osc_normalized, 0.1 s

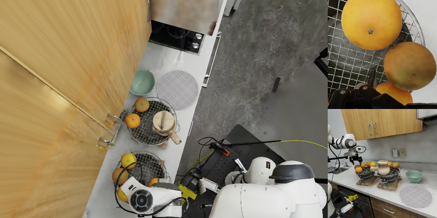R 358 369 419, 1 12 -99, -65 75 8, 88. Camera 353 220 1510, 18 -20 -96, -76 -65 0

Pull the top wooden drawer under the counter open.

[0.005, -0.049, 0.022, 0.004, 0.005, -0.002, -1.00]
